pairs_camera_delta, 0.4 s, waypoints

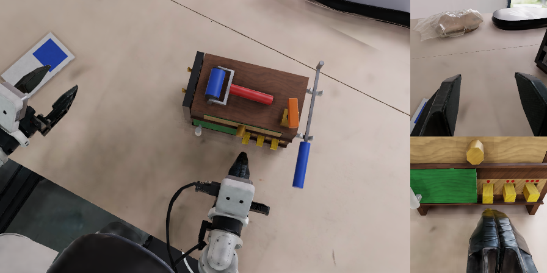R 60 38 788, 24 -87 43, 97 24 -5, 0. L -223 -83 722, 58 -74 36, 81 58 -12, 50. Camera 832, 0 -19 -98

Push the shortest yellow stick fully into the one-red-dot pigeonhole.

R: position x=+2 y=-8 z=+1 rotation rx=-0.1 ry=+0.0 rz=+0.1 | L: position x=+0 y=+0 z=+0 rotation rx=+0.0 ry=+0.1 rz=-0.1 grip=+1
